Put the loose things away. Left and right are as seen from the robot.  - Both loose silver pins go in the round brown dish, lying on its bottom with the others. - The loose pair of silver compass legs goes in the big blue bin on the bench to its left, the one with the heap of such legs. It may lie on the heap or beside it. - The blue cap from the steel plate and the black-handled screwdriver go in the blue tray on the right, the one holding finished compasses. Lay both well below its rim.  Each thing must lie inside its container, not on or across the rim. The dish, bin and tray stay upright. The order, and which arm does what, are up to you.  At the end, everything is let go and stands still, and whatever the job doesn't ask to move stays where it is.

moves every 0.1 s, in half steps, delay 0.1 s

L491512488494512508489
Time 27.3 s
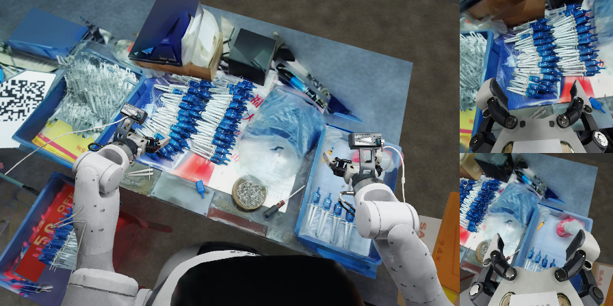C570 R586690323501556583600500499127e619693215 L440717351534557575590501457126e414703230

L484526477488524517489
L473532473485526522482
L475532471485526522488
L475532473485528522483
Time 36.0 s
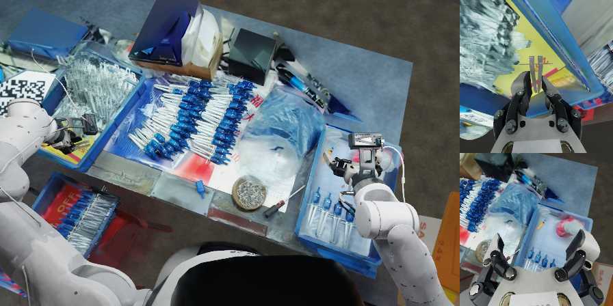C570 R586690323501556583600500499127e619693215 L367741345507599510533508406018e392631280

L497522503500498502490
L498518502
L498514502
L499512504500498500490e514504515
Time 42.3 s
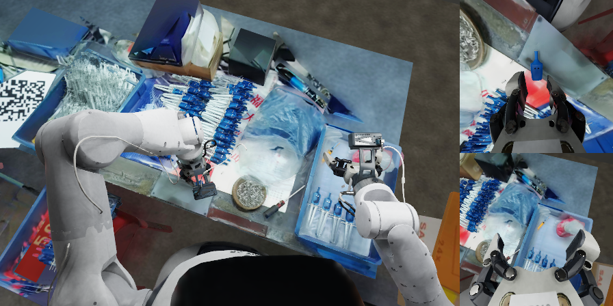C570 R586690323501556583600500499127e619693215 L476745313510593466405499470039e436619300

L499528488500502500461
L501508496500502500461
L500500500500500500475
L500500500500500500477
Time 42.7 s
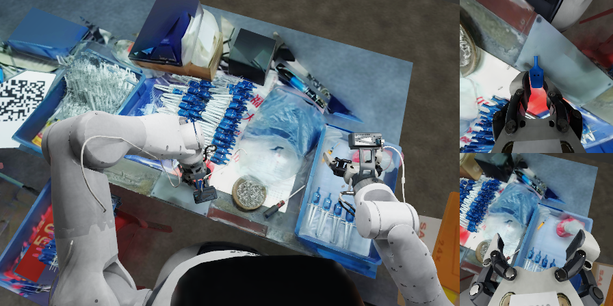C570 R586690323501556583600500499127e619693215 L476749311510593465404499471024e437621301

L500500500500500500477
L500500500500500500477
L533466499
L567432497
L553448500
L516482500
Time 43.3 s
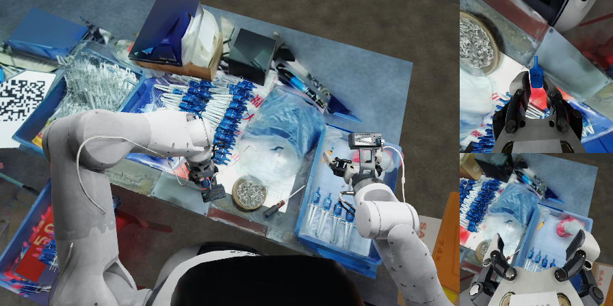C570 R586690323501556583600500499127e619693215 L485740311510593465404500471020e439617300

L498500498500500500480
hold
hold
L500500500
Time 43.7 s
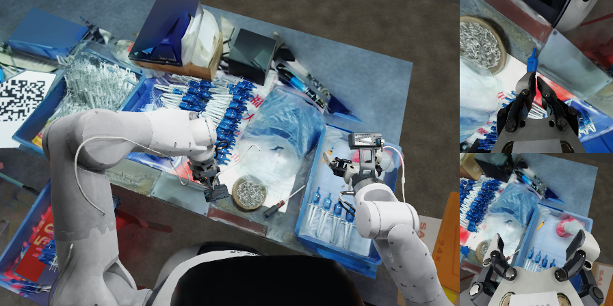C570 R586690323501556583600500499127e619693215 L485740311510593465404500471000e441616300

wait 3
L505504497504506509536
L509506496507514521536
L517506494507518523526
L516508498509518523508
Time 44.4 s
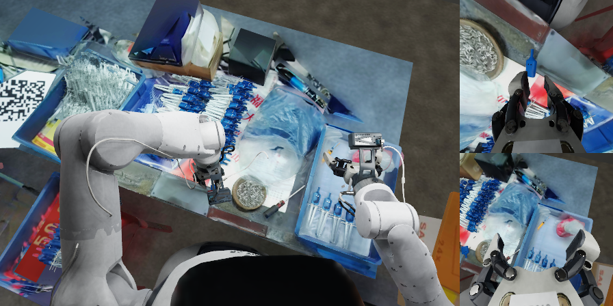C570 R586690323501556583600500499127e619693215 L485742310497595469403489478034e448616300

L516508496510518524500
L518508496509518523500e589498484
L514512497508514517500e582498481
L502514502507510515500
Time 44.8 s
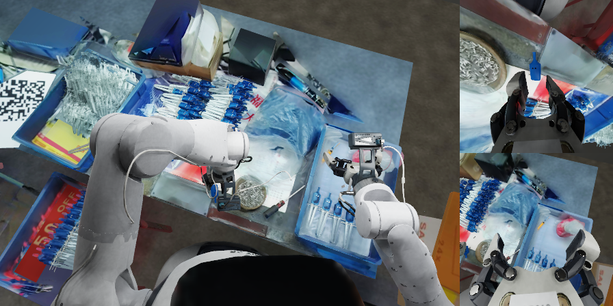C570 R586690323501556583600500499127e619693215 L489743309479595476404476488036e461617298

L494518501504504509500
L493522495
L491524496e521510495
L493526495e523510495
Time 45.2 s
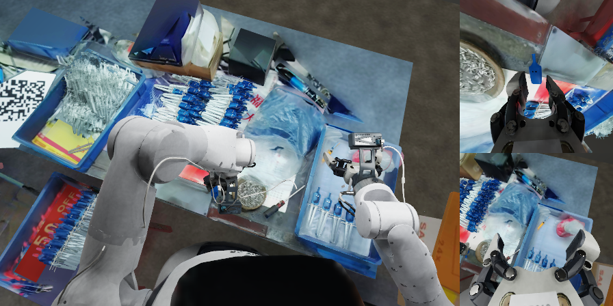C570 R586690323501556583600500499127e619693215 L488747308476594477404473489036e467619297

L492514500500502502464
L496504501500500500464
L500500502500500500476
L498500502500500500476
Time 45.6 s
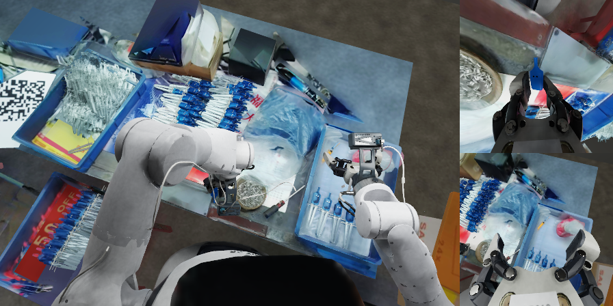C570 R586690323501556583600500499127e619693215 L487749308475594478404472490024e470618296

L498500502500500500476
L519466502
L538432506
L532450507
L513484505
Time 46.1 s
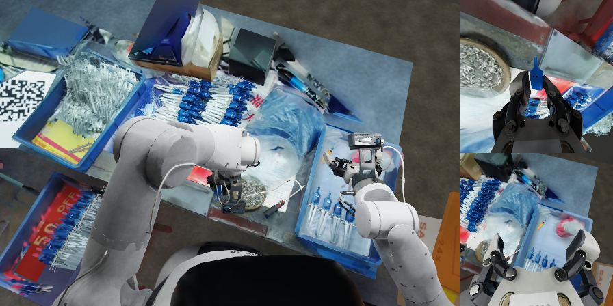C570 R586690323501556583600500499127e619693215 L492741309475594478404472490024e470615295

hold
hold
R516498498 L523478501500490498490
R534496494 L545458500501480496490
R546494494 L557448506503478493490
